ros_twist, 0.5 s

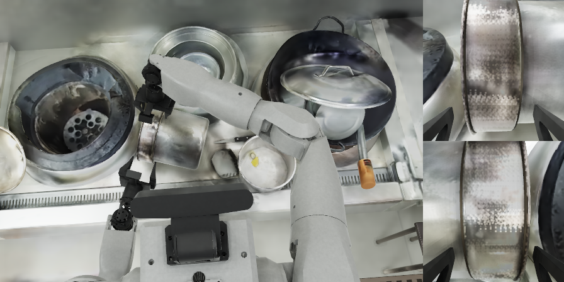R 599 133 214, -17 16 -97, 31 94 10, 77. L 460 188 121, 94 -30 -14, -31 -94 -10, 77. Camera 12 -23 1336, 39 -2 -92, -8 -100 -1

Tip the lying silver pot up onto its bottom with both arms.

right_twist: {linear: {x: 0.002, y: 0.004, z: -0.010}, angular: {x: 0.00, y: 0.00, z: 0.01}}
right_gripper: {position: 0.037}
left_twist: {linear: {x: 0.021, y: -0.004, z: -0.002}, angular: {x: -0.01, y: -0.01, z: -0.01}}
left_gripper: {position: 0.038}
